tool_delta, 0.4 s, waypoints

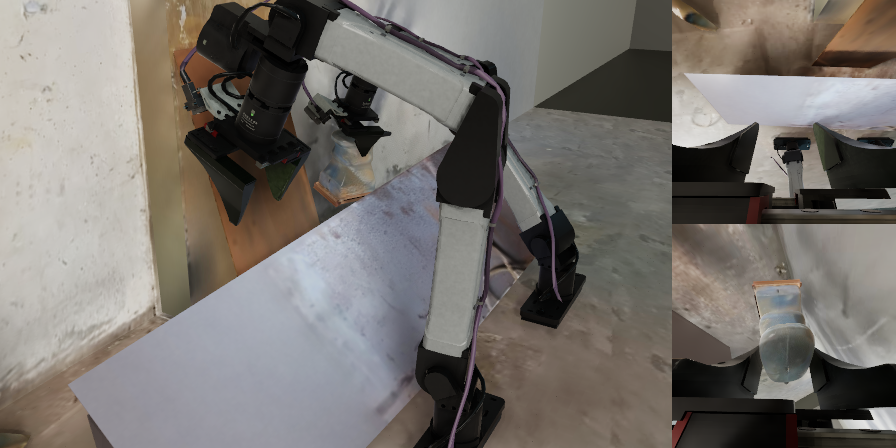R 34 420 1462, -34 92 20, -52 -36 77, 65. L -111 316 834, -40 88 26, 52 -1 86, 87. Camera 631, -1 39 92, 100 1 0

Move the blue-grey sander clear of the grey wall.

R503508419479503498459 L500500500
